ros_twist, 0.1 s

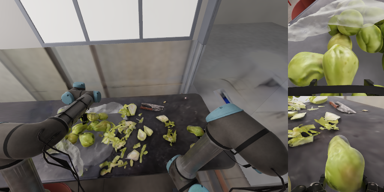R 410 -526 35, 47 56 -68, 75 -67 -4, 64. L 547 411 129, -35 18 -92, 73 67 -14, 87. Camera -44 -50 974, 70 -5 -71, -8 -100 -1

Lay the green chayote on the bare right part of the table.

right_twist: {linear: {x: 0.000, y: -0.001, z: -0.006}, angular: {x: 0.05, y: 0.00, z: 0.00}}
right_gripper: {position: 0.088}
left_twist: {linear: {x: -0.013, y: 0.005, z: -0.047}, angular: {x: 0.00, y: 0.00, z: 0.00}}
left_gripper: {position: 0.087}
